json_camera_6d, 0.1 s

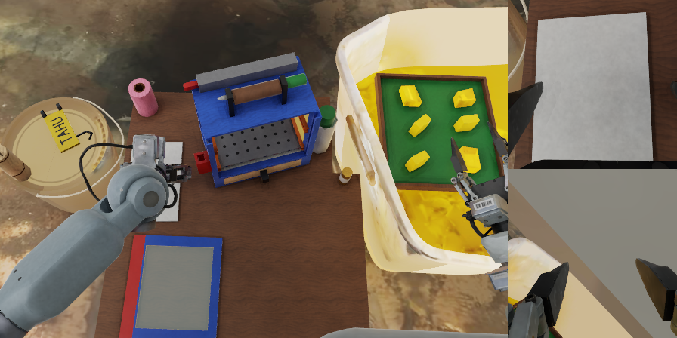R 359 -55 734, -26 -94 24, 64 -35 -68, 61. L -213 -5 1013, -9 -15 98, 99 3 10, 101. Camera 969, 0 -40 -92
{"right": {"position": [0.359, -0.055, 0.734], "rotation": [-0.726, 0.021, -0.688, 0.639, -0.350, -0.685], "gripper": 0.061}, "left": {"position": [-0.213, -0.005, 1.013], "rotation": [0.048, -0.988, -0.145, 0.995, 0.034, 0.099], "gripper": 0.101}}

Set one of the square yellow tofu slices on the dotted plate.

{"right": {"position": [0.417, -0.053, 0.742], "rotation": [-0.630, -0.094, -0.771, 0.747, -0.343, -0.569], "gripper": 0.062}, "left": {"position": [-0.214, -0.005, 1.013], "rotation": [0.048, -0.988, -0.145, 0.994, 0.034, 0.100], "gripper": 0.101}}
